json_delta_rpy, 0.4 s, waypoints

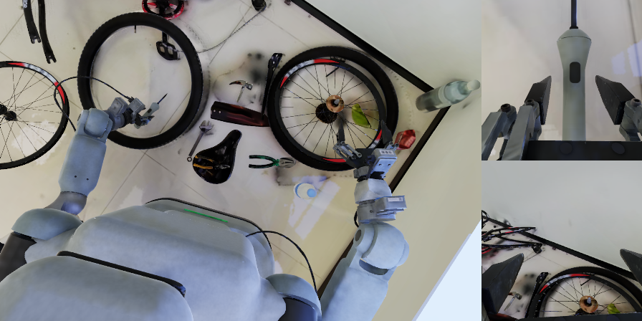R 417 -328 522, 93 25 -28, 26 -97 0, 101. L 357 369 23, 39 -20 -90, -46 -89 0, 49. Camera 209 -73 1204, 5 1 -100, 27 -96 1

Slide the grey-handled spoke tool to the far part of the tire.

{"left": {"position": {"x": 2.0, "y": -1.7, "z": -8.8}, "rotation": {"roll": -0.1, "pitch": 0.1, "yaw": 0.0}, "grip": 0.09}}
